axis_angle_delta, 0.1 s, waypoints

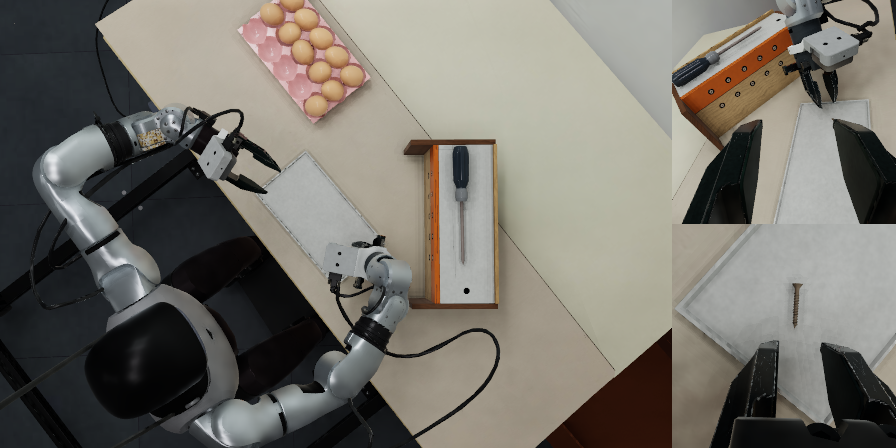R 309 -30 40, -20 37 -91, 70 70 14, 23. L 259 152 206, 41 -87 -26, -89 -32 -32, 40. Camera 288 -3 1221, 2 3 -100, 83 -56 0

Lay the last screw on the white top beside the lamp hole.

right position: -0.3 0.4 -0.3; rotation: 0.86 -0.01 0.51 0.5; gripper: 1.3
left position: 0.0 0.0 0.0; rotation: 0.12 -0.99 -0.10 0.4; gripper: 4.0
